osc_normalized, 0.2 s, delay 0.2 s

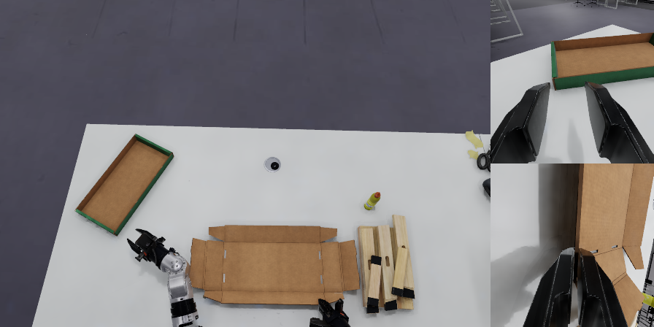R 159 -155 33, 68 32 -67, 70 -1 71, 2. L 331 376 93, 56 79 -23, 81 -58 -3, 31. Camera 42 37 1137, 45 2 -89, 1 -100 -2

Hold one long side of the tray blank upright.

[-0.059, -0.003, 0.029, 0.048, -0.007, 0.061, 0.65, 0.120, -0.109, -0.025, 0.058, 0.097, -0.314, 0.18]
